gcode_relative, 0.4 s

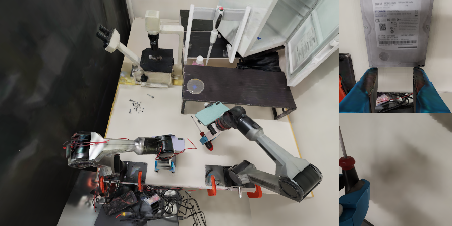R 156 -153 80, 10 10 -99, 58 -82 -3, 29. L 7 56 27, -5 0 -100, 0 -100 0, 64. Camera -124 40 899, 46 1 -89, 5 -100 2

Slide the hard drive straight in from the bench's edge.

T1 G91 G1 X-18.6 Y14.4 Z0.3 A2.7 B3.9 C-10.7 S0.0
T2 G91 G1 X22.5 Y3.6 Z42.0 A-9.4 B-2.3 C1.7 S63.9
